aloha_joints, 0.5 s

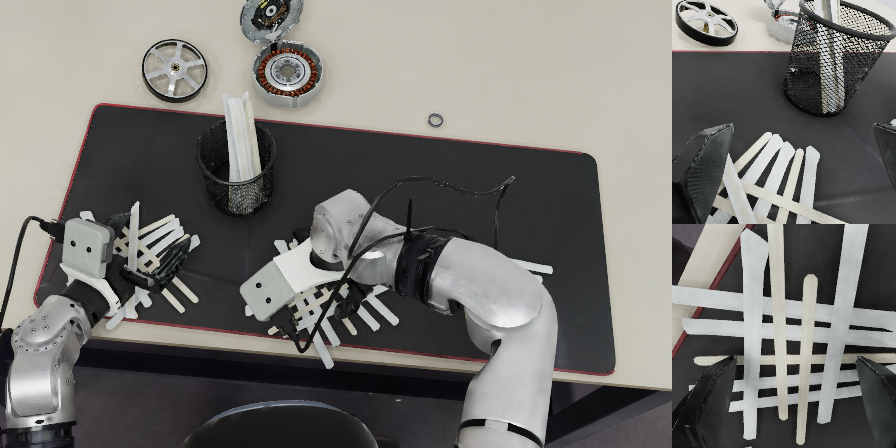R joints -79 -35 88 14 12 24 66, 300 -64 17, -4 8 -100, 89 46 1, 74. L joints -14 23 6 0 -23 33 -34, 364 128 64, 77 -58 -26, -54 -82 22, 82. Camera 0 1 861, 41 -9 -91, -10 -99 6
[-0.248, 0.406, 0.097, -0.008, -0.402, 0.580, -0.595, 1.00, -1.371, -0.615, 1.530, 0.247, 0.207, 0.419, 1.145, 0.89]

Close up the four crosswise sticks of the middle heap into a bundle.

[-0.248, 0.406, 0.097, -0.008, -0.402, 0.580, -0.595, 1.00, -1.369, -0.615, 1.531, 0.249, 0.207, 0.413, 1.143, 0.33]
